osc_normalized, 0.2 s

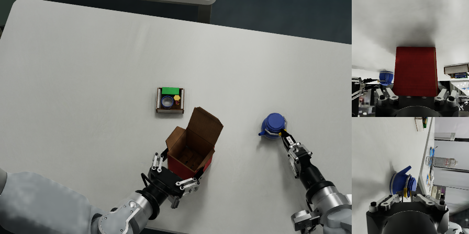R 559 -282 43, 87 38 -32, 25 22 94, 14. L 475 -58 74, 77 -49 -41, 53 85 -1, 79. Camera 104 -50 1204, 38 3 -92, 7 -100 0

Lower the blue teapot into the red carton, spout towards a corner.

[0.009, 0.003, 0.001, 0.000, -0.008, -0.010, 1.00, 0.000, 0.000, 0.000, 0.000, 0.000, 0.000, -0.61]
